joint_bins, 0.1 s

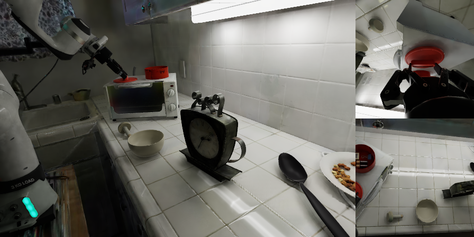R joints 3 -8 44 -128 -42 130 93, 463 338 221, 57 -22 -79, 34 94 -2, 75. Camera 170 -694 381, 45 81 -37, 86 -51 -8

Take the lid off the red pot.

128 128 129 128 128 128 128 255
